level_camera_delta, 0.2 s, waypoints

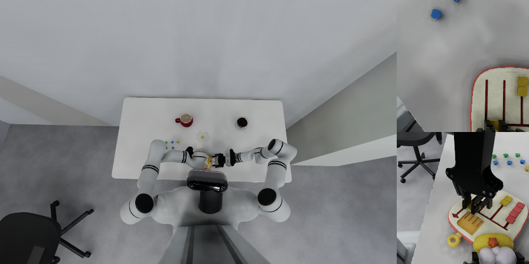R 103 1239 192, -70 71 0, 1 0 100, 52. L 5 1232 161, 3 100 0, 65 -2 76, 13. Camera 1264, 0 95 30, 100 0 0

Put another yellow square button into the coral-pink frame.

R500500500500500500494 L512500511500500500487
